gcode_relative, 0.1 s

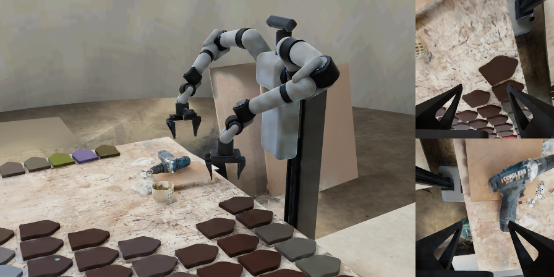R 337 -171 127, 1 25 -97, 100 3 1, 89. L 321 242 110, 0 1 -100, -95 30 0, 89. Camera 914 1700 824, -32 -88 -34, -94 34 0

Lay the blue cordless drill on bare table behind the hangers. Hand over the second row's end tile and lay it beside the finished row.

T1 G91 G1 X6.0 Y-1.1 Z-1.7 A2.9 B0.1 C0.1 S88.9
T2 G91 G1 X3.3 Y10.8 Z-3.4 A-0.4 B0.2 C-4.0 S89.1
